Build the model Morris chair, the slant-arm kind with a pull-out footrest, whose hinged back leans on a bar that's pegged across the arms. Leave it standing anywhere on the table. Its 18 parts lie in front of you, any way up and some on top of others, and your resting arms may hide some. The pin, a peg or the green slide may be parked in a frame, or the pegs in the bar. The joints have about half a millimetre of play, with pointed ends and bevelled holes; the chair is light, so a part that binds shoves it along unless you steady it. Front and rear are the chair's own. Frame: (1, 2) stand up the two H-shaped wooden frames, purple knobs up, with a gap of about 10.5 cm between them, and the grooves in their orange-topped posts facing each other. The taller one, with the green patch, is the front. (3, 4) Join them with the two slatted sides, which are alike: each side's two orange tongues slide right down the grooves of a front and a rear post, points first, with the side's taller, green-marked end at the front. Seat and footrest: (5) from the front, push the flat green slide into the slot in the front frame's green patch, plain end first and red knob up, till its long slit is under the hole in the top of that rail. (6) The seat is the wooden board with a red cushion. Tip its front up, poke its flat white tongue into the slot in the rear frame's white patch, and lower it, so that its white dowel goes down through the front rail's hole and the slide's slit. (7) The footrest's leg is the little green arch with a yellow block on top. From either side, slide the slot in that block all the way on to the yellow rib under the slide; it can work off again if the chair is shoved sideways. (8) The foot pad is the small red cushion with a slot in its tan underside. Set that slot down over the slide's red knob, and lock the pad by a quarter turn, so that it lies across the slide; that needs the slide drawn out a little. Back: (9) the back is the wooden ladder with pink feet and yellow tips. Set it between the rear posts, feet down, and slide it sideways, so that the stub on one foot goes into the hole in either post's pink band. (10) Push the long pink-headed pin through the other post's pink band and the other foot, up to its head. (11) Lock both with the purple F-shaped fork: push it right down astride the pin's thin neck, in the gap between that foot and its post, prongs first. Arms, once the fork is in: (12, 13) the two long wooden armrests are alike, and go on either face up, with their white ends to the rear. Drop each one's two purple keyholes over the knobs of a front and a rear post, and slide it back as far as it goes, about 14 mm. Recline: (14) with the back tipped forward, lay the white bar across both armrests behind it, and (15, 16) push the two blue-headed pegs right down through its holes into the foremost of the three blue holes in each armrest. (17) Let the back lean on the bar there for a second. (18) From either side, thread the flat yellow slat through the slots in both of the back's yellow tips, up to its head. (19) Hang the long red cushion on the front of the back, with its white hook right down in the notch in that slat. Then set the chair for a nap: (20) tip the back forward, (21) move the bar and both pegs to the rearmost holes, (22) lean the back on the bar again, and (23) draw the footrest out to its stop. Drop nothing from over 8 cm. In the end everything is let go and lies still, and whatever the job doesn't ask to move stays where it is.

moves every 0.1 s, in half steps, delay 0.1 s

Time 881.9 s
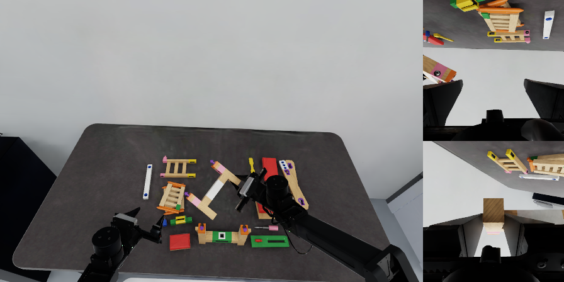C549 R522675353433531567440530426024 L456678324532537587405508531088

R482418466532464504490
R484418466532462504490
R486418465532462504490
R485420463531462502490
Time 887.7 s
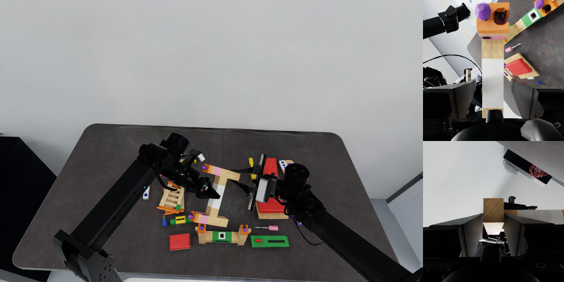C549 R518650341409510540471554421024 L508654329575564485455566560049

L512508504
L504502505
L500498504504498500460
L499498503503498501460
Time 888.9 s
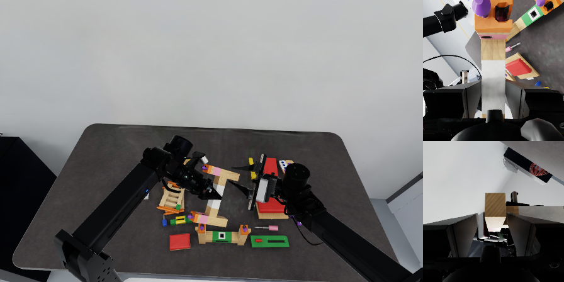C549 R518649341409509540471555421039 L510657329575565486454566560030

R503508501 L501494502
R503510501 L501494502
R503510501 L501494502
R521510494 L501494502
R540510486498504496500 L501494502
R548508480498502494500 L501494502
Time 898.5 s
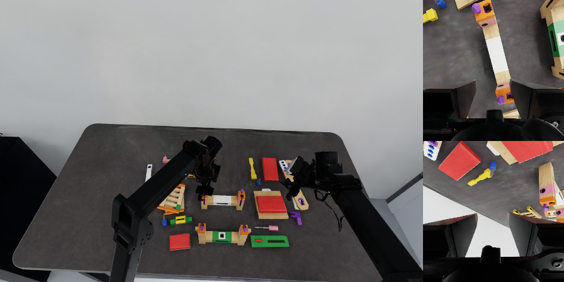C549 R568675355461573556431517430041 L504687353524597502468510406046

L453492513519544510500
L457498511519544510500
L459498515519544510500
L460504519520544511500
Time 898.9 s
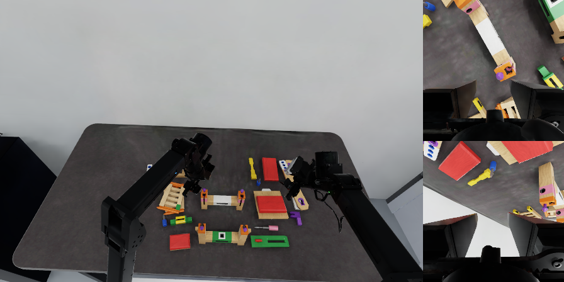C549 R568675355461573556431517430041 L496685355521598506444517419046

L457508517520544511500
L459512517520544511500
L460514519520544511500
L463518520520544511500
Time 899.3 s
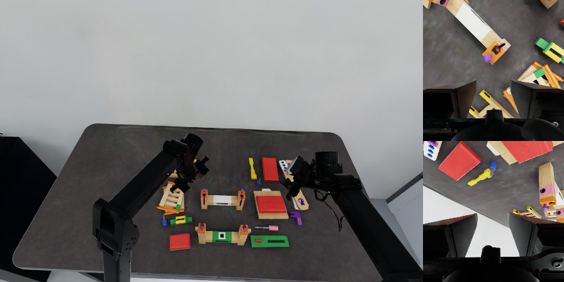C549 R568675355461573556431517430041 L489687357518598511424520438046

L463520521518544512500
L463522521518544512537
L462526522519544514537
L462528522517544515527
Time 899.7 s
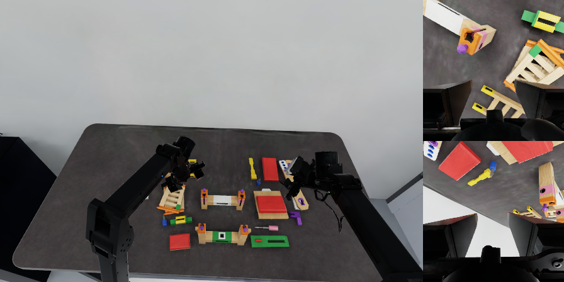C549 R568675355461573556431517430041 L483692360514598515410519462069

L464530523517544515509
L465534525517544515500
L463534526517546515500
L464536528515544515500
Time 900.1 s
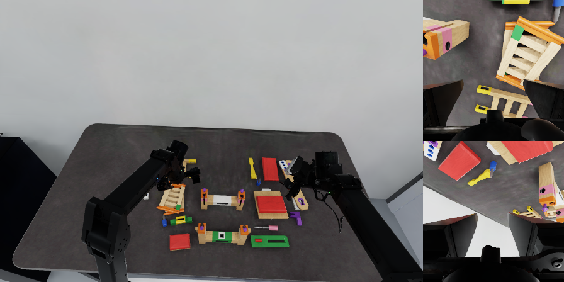C549 R568675355461573556431517430041 L476698362511598519402513488086

L468536526514540514500
L479528522511530511500
L486524519507522508500
L490522517507518506500
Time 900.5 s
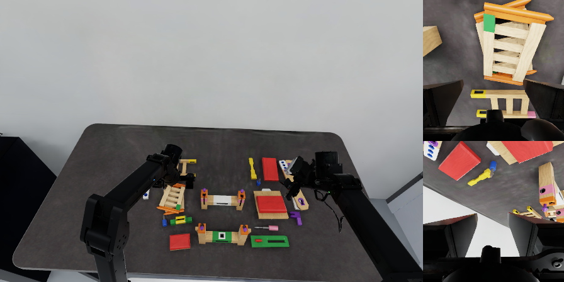C549 R568675355461573556431517430041 L471705365508597523401506510086

L489524515507516506500
L491520515507512506500
L495514513506510504500
L495514513503510503500
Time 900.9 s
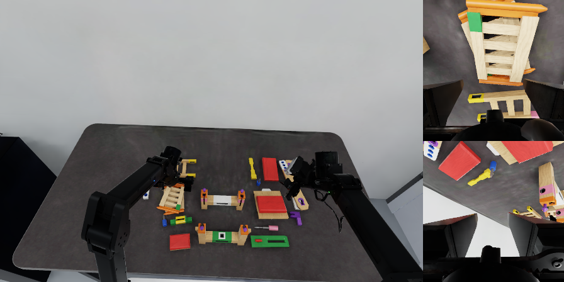C549 R568675355461573556431517430041 L469708367507597525402502518086

L492514512503510503500
L493514509503508503500
L496510510505508502500
L497506510503506501500
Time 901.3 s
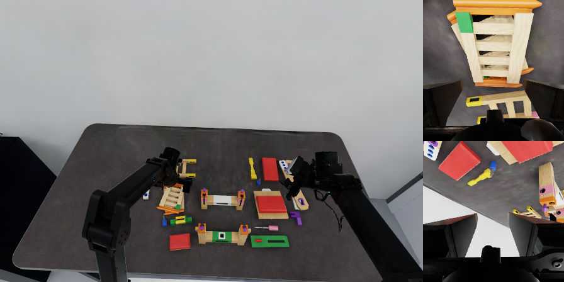C549 R568675355461573556431517430041 L468711367506597525403500523086

L499502507
L500500506
L500498506
L502498506
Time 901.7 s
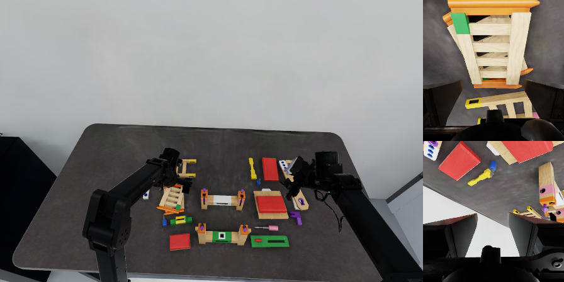C549 R568675355461573556431517430041 L468712368506597525403500524086

L502498506
L500500506
L500500506
L500498506
L502498506
L502498506
L500498506
L500498506
L502498506
L500498506
L500498506
L502500506
L502498506
L502498506
L502500506
L500498506
L500498506
L502500506
L502498506
L500498506
L501512513504500500500
L499524518
L499528518
L502524514
L503512512
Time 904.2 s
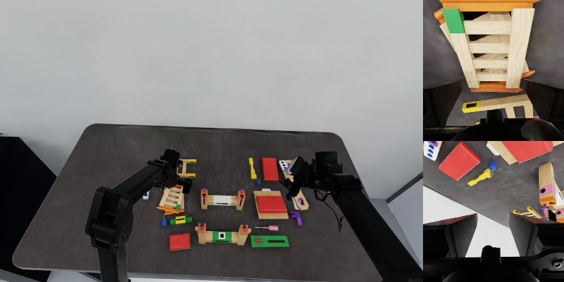C549 R568675355461573556431517430041 L468716369506596526403499524086

L501506508
L500502506503500501460
L500502504503500501460
L502502504503500501460
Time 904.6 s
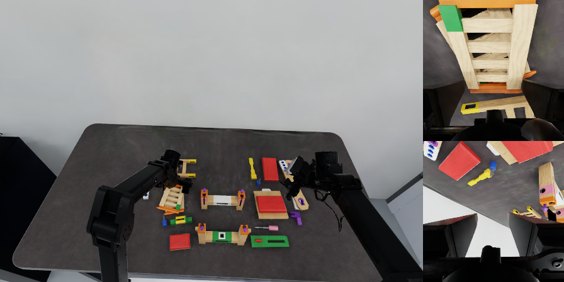C549 R568675355461573556431517430041 L468717370506596527403499524078

L502502504503500501460
L500502504503500501460
R476478473493510505500 L504470500503500497490
R452456446486518508500 L510438494501500493490
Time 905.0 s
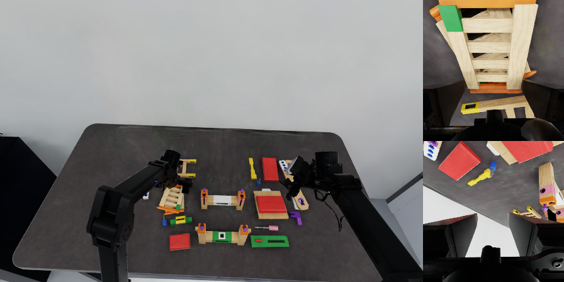C549 R568675354462574556430516431041 L468716370505596527403499524078

R447452439482520509500 L526422485502498484490
R457464448482522509500 L538424478503498475490
R465476452481522508500 L544434471501496471490
R479484470489516505500 L527460482501498480490
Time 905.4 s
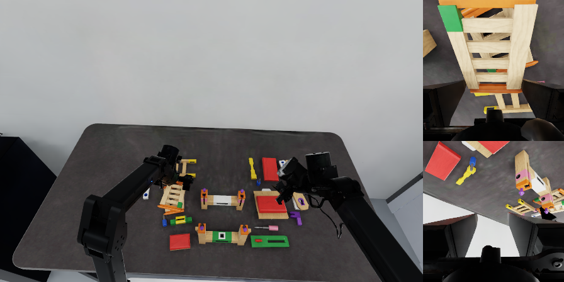C549 R558666344463577552423507436041 L472703366514595528403508522078

R478482468489516505500 L530464479501496480490
R468478459485518506500 L538458471500496474490
R461470453486520508500 L544444471502496469490
R461472451486522508500 L547444472504496468490
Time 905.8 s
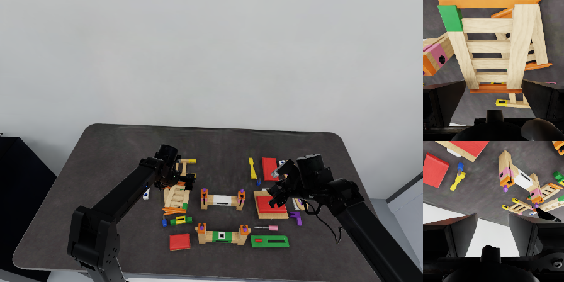C549 R551662337465580549418499443041 L477695361526592528404521520078

R462474451483524507500 L548448470502494469490
R463476452483522507500 L547450472502496469490
R463478452483522507489 L545448473504496468490
R461480451483524507489 L547448472504494468490
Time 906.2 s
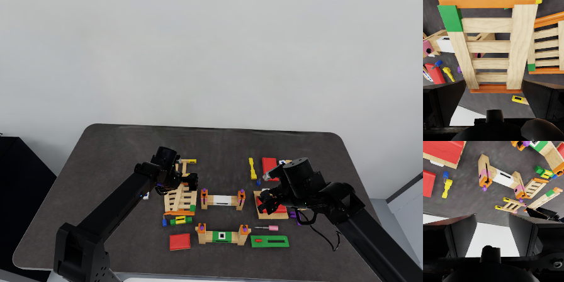C549 R542657327466582545413491452039 L484687354541586530409538516078

R464480454485524506494 L546450475504494468490
R464482454485524506500 L546450475504496468490
R462482451483524505500 L547450472504496468490
R463484452484524504500 L545450473504496468490
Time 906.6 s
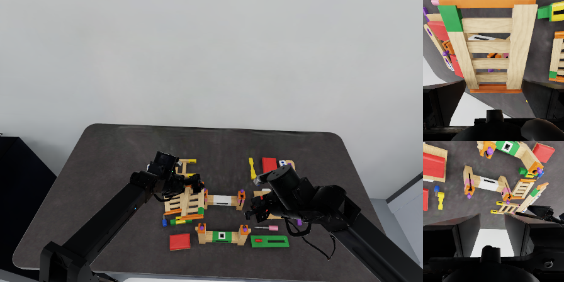C549 R533652318467585541409483463031 L491679348555577532417554512078

R463488452484526504500 L546452475506496467490
R461490451485526506500 L548452474505494465490
R462492455485524506500 L546452475506496467490
R482496477491518504500 L549450471505494464490
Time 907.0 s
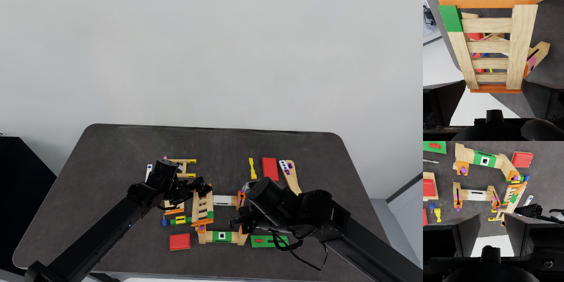C549 R524649307468588535406476476031 L498672341567566535428568510078

R501500497497512499500 L553446465506494461490
R507498506501506497500 L542454476507496469490
R504498505 L538456482507494469490
R504500505 L537462480505492470490
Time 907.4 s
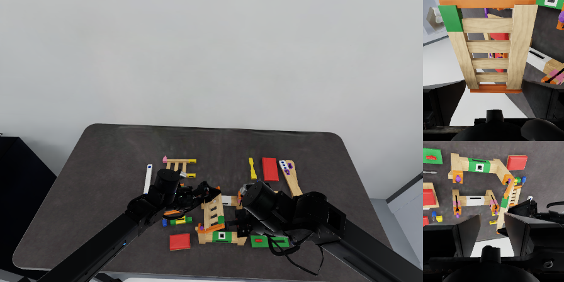C549 R523649305469589534405474482031 L506667334577552537442581508078

R504500505 L537460479505494470490
R504500505 L524466490506496478490
R504500505 L520472492508496482490
R504500505 L521478489508496482490
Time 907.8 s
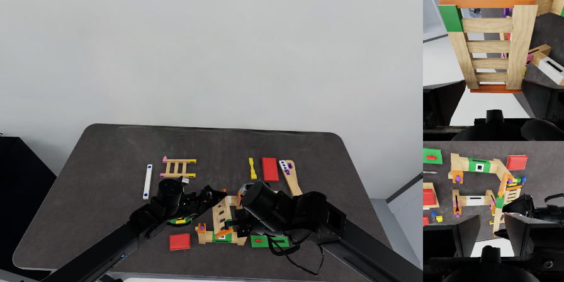C549 R523649305469589534405474482031 L511664330582541540453588507078

R504500505 L520478490506496482490
R504502505 L517476493507496484490
L516476496507498484490
L514478497507498486490
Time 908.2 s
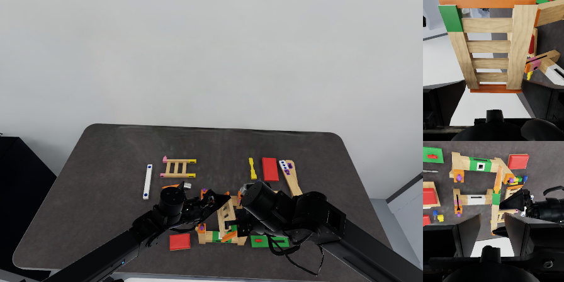C549 R523649305470589534405475482031 L514663327584534541460591506078

L513480495505498487490
L514480492505498487490
L509480496506498489490
L504480500506498493490
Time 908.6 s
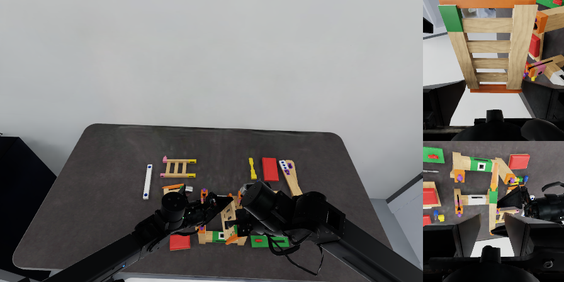C549 R523649306470589535405475482031 L516663325586530542465593506078

L502482504507498495490
L502484504507500495490
L503482503507500495490
L503482501505500496490
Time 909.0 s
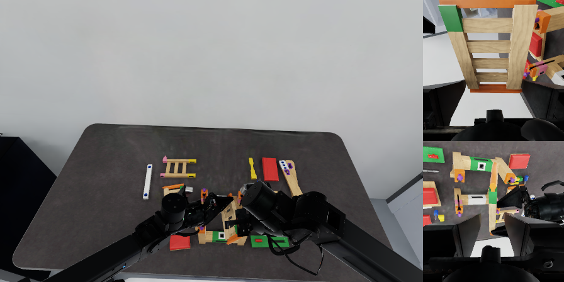C549 R523649306470589535405475482031 L516662326586529543466594506078

L501484502505500496490
L501484502505500496490
L503484501505500496490
L501484502505500496490
L501484502505500496490
L503484501505500496490
L503484501505500496490
L501484502505500496490
L502484504505500496490
L502484504505502496490
L501484502505500496490
L503482501507500495490
L503484501507500495490
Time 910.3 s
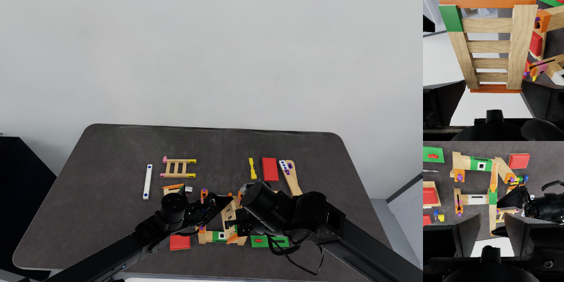C549 R523649306470589535405475482031 L516662326585529543466594506078

L503484501505502496490
L503484501505502496490
L501484502505500496490
L501484502505500496490
L501484502505500496490
L503484503505500496490
R491512504500498504500 L503484503506500498490
R482524509497496508500 L503484501505500496490
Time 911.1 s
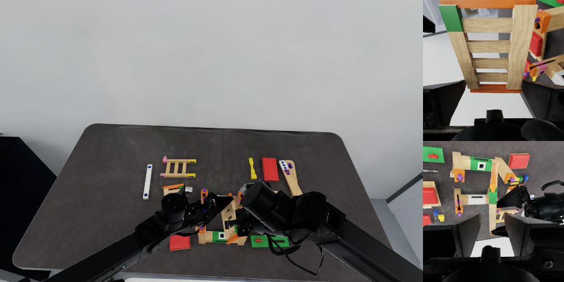C549 R523650306470589535405475483031 L516662326585528543466594506078

R479530511495496509500 L503482501507502495490
R480530510496494506500 L503482501507502495490
R484526509497496503500 L502482504507500495490
R483524507 L501482502507500495490
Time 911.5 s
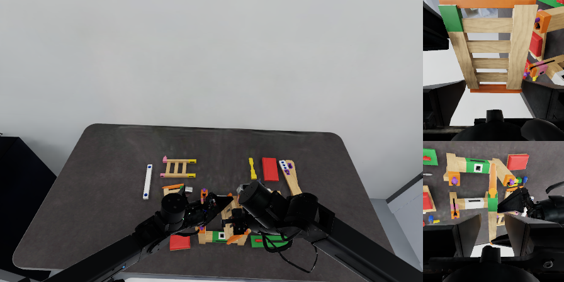C549 R521656308467589533406471483031 L516662326586528543466594506078

R488514503 L501482502507500495490
R492506501 L501484502506500498490
R495500498499496503469 L503484503506500498490
R497500497498496501469 L503484501506500498490
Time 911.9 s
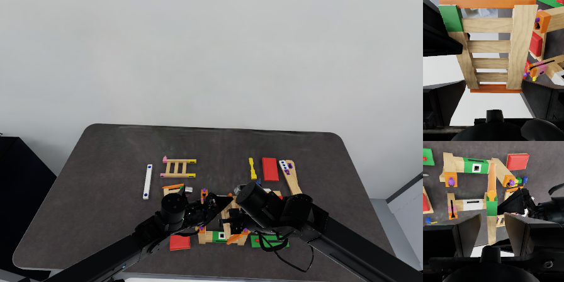C549 R520658309467588533406471483024 L516663326585529543466594506078

R497500497498496501483 L503480501507502495490
R493498494499496503489 L503480501507502495490
R493498494499496503489 L503480503507502495490
R494498496499496503489 L503480503507502495490
R494498496 L503480501507502495514
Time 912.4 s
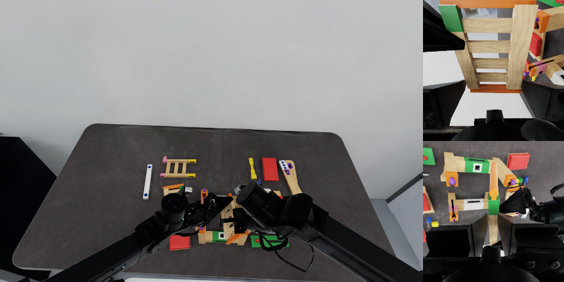C549 R520658310467588533406471483012 L516663326585529544465594505078

R493498494 L503480501507502495510
R493498494 L503480501507500495508
R494498496 L503482501507500495500
R494498496 L503484501505500496500
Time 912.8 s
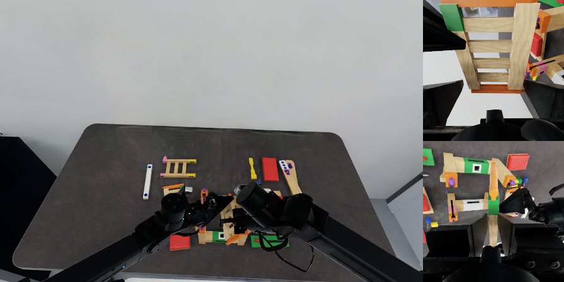C549 R520658309467589532406471483012 L516662326586528543466594506086

R495498498 L503486501
R497498497 L503486501
L485480491507504497500
L468472479508506499500
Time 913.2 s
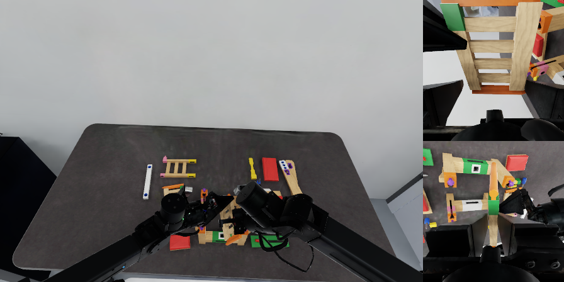C549 R519658309466588532406470482012 L515662325586528544466594506086

R510502513499506492490 L445478488503498501500
R521506526497512482490 L435486500497492503500
R530510535495516476490 L427496512493486505500
R522508521496510484490 L453500506495492504500
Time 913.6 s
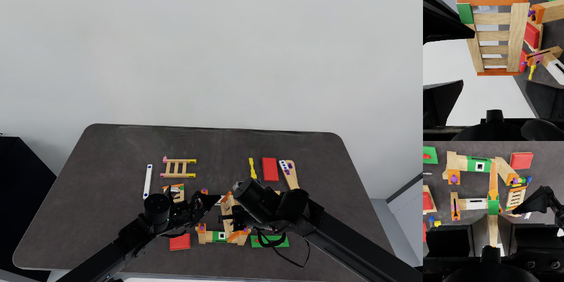C549 R521658312472591532404475485012 L504659325583529547465594503086

R524510522498510484490 L454500510493490505500
R525510531497512482490 L442498517490486506500
R531512539495514478490 L430492524490482506500
R522510523496510484490 L456490514496490502500
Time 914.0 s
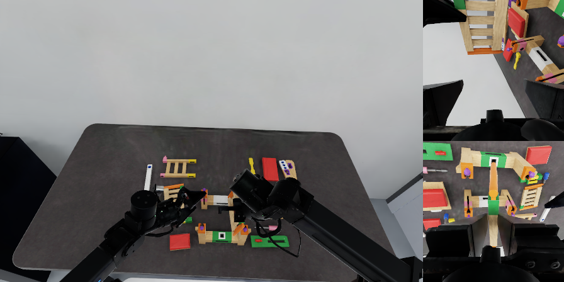C549 R524660318484594531401485493012 L493661328577537552462592492086

R524510521496510484490 L459492515495490504500
R527512528494512481490 L445492525492484506500
R531518535493514477490 L437492530490482508500
R529532529494510481490 L437496530489482509500
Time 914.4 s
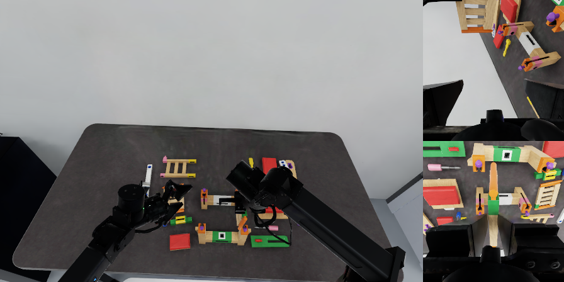C549 R528662323495596529400495499012 L482661332569544557460589480086

R526542526497506486490 L436498533489480509500
R519540525498504490490 L442498532490482508500
R509522518500502494490 L443498536490482508500
R506508508 L442500539489482509500
